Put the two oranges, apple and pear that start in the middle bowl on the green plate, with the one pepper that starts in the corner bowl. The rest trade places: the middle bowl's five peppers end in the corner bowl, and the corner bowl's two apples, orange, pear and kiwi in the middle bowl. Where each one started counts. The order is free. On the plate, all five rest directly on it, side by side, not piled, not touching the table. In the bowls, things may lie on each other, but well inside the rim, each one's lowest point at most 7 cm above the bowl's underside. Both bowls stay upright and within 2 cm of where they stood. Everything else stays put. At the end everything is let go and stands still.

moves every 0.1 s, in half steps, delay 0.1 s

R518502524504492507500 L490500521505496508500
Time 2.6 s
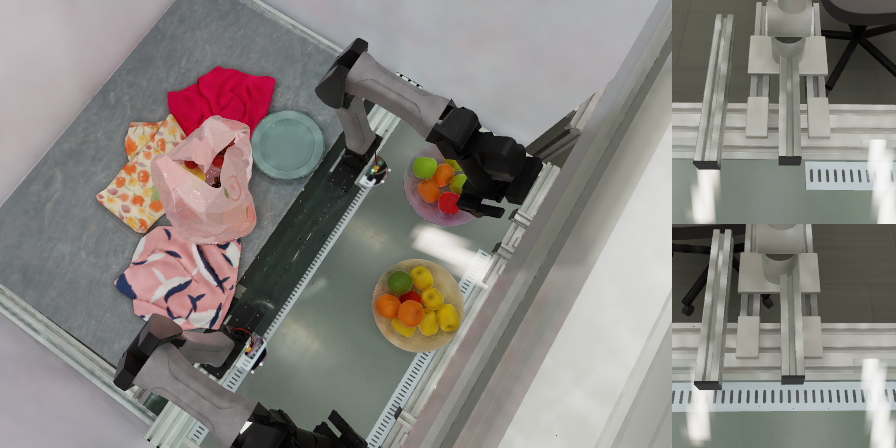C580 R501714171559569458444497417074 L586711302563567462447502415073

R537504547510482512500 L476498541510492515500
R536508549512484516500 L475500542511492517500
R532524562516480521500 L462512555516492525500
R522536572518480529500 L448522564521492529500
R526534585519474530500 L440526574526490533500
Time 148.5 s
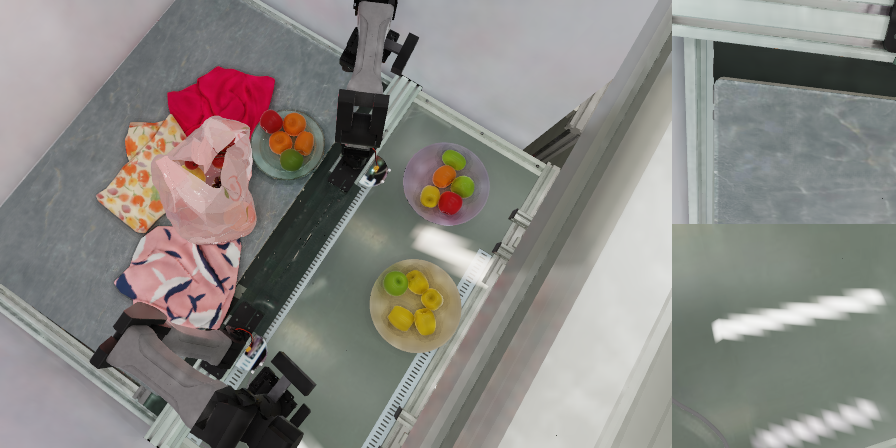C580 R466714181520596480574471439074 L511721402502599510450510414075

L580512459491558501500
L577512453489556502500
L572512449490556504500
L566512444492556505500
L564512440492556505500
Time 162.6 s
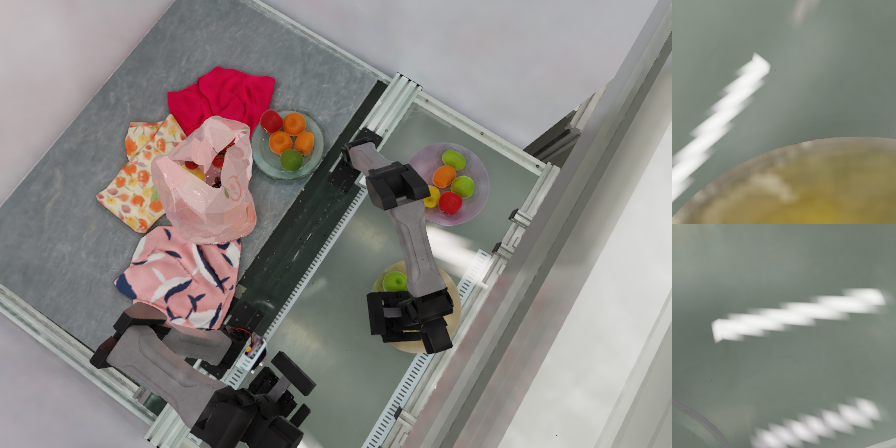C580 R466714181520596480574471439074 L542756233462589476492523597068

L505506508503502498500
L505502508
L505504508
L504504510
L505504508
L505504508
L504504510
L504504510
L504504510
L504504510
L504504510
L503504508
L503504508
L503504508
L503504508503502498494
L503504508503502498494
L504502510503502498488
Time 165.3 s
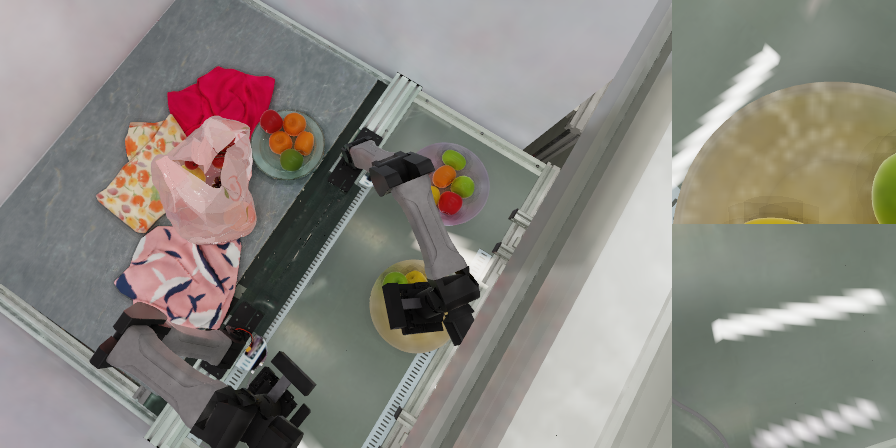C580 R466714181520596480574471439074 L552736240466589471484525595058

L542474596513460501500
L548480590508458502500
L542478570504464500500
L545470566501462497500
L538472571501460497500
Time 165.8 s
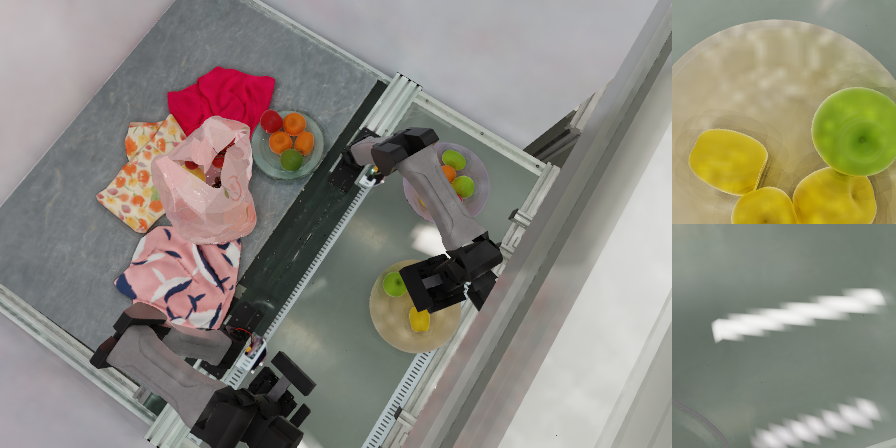C580 R466714181520596480574471439074 L562731255471590468462520590058

L530478569502464499500
L533478574501460497500
L534480576501458497500
L527486568503464498500
L526484571503460498500
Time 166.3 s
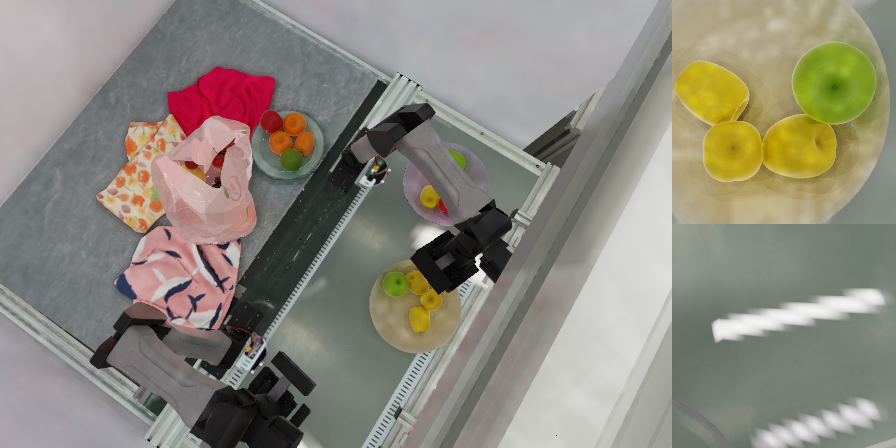C580 R466714181520596480574471439074 L567728269477591464442517580058

L522486576502458499500
L517490568502464499500
L518488574502460499500
L517488575502456499500
L511492562502464499500
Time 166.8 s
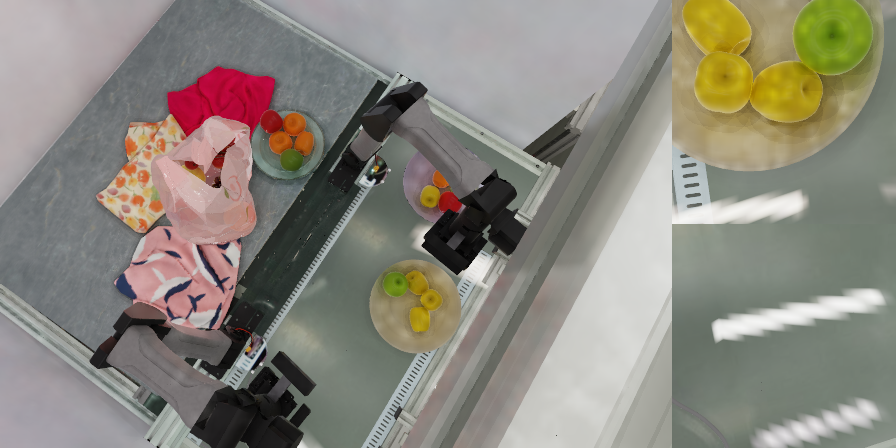C580 R466714181520596480574471439074 L571726282484591461425515565058

L511490569502460499500
L507490574502456499500
L495494589505452504500
L487494596509450506500
L483496577510460508500
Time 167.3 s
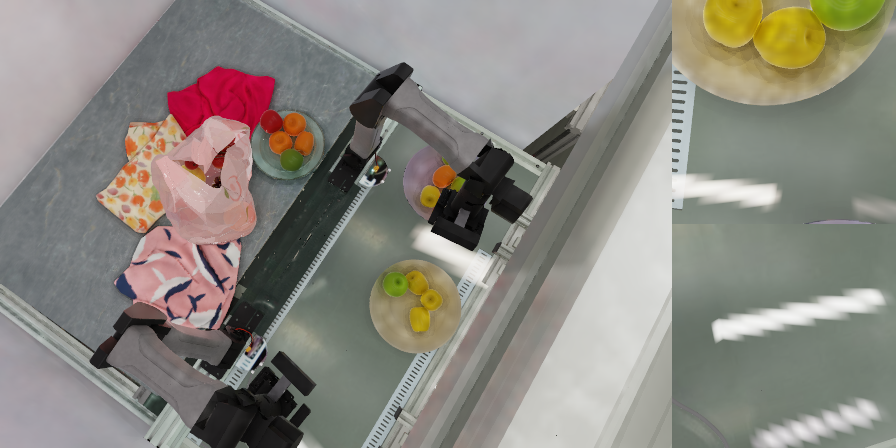C580 R466714181520596480574471439074 L572724298494591459410512541058

L477498576508458509500
L474500583509454511500
L471498592508446512500
L470494590506444510500
L464494585508444512500
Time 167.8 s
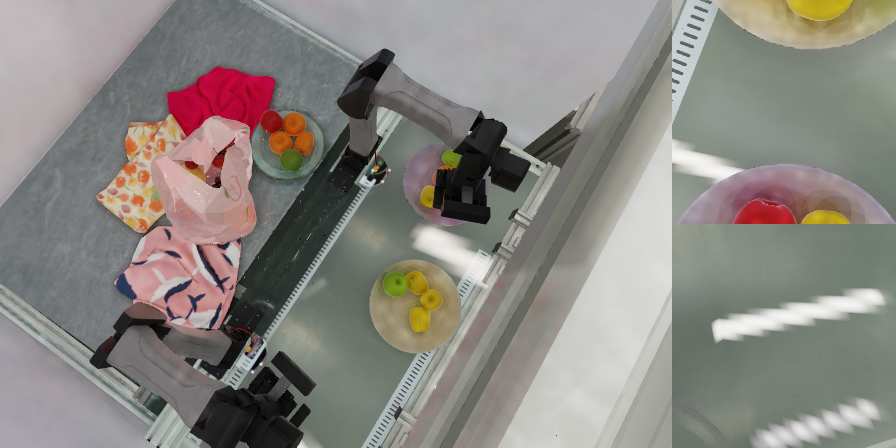C580 R466714181520596480574471439074 L571723310502591460402509517058

L462496581508444512500
L457498577507444515500
L454500577507444515500
L451500572504444514500
L449500568504444514500
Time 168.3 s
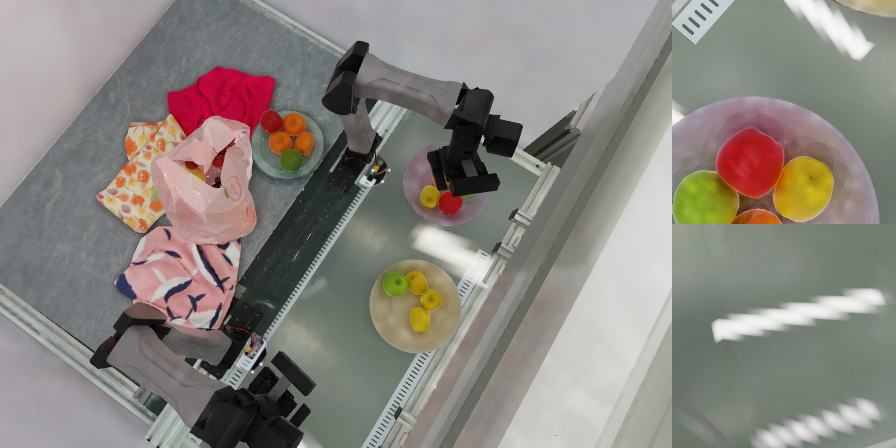C580 R466714181520596480574471439074 L568721324512592462402506483058

L446500565504444514500
L446502560502444515500
L444504554502446515500
L445506547502450515500
L451508536502460515500
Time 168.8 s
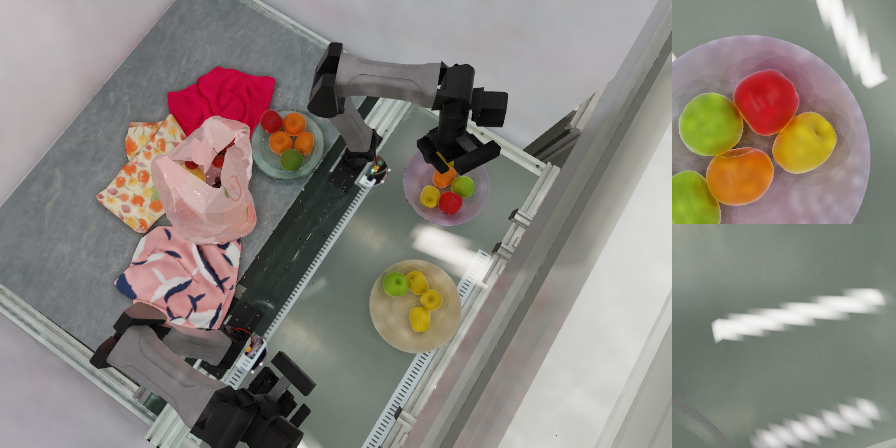C580 R466714181520596480574471439074 L562719335522592466413503452058

L455508531502466515500
L459510526501470513500
L460510523503472512500
L464510518502478511500
L476508511503488508500
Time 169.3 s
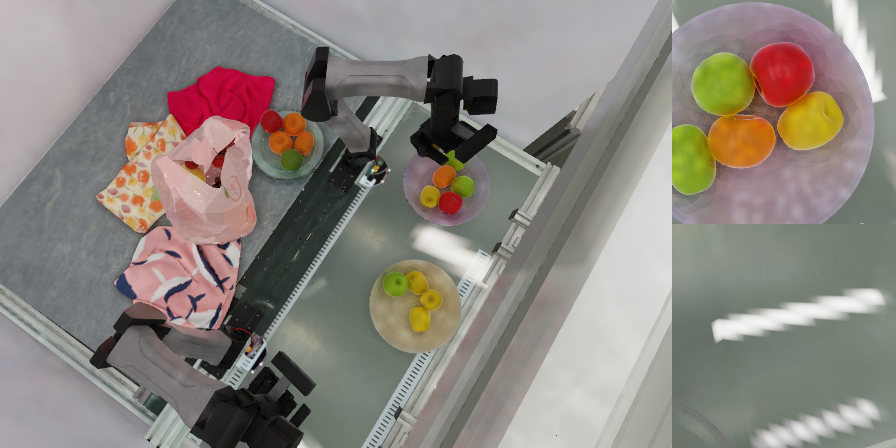C580 R466714181520596480574471439074 L557719339525592470423500436058

L487508506503494508500
L494508502502498506500
L496506500
L497506502502498506500
L497506502
L495504503
